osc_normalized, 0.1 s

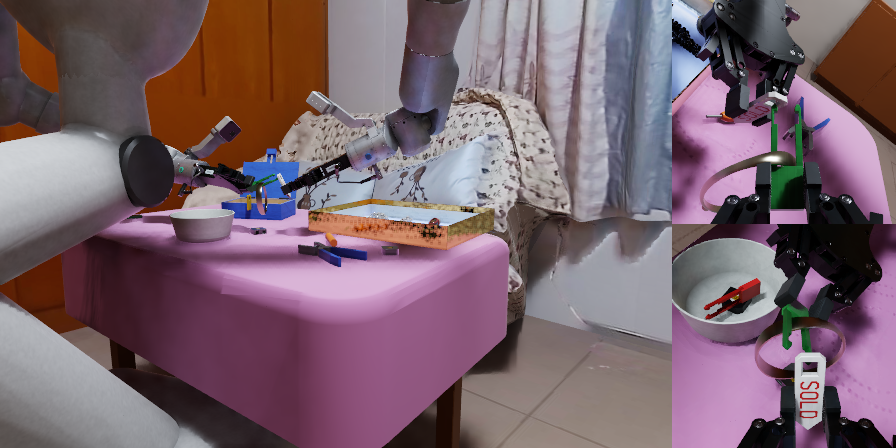R 292 -157 95, -15 90 -42, 98 20 9, 15. L 276 -78 103, -17 -98 -10, -84 9 54, 18. Camera -518 -566 180, 92 35 -17, 36 -93 -1

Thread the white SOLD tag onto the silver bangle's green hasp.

[-0.006, 0.021, -0.008, 0.000, 0.000, 0.000, 1.00, 0.000, 0.000, 0.000, 0.000, 0.000, 0.000, 1.00]
